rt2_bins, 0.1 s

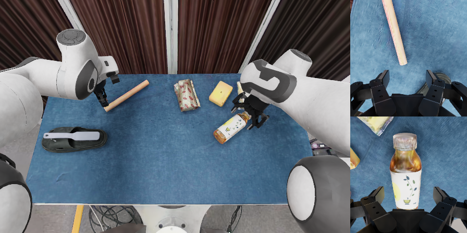R 539 -252 90, -25 28 -93, -76 -65 1, 82. L 579 308 150, 1 8 -100, -88 -48 -5, 62. Camera 199 -8 883, 39 3 -92, 6 -100 -1

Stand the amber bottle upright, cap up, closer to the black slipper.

0 127 130 123 128 128 128 9 138 122 125 127 127 135 68
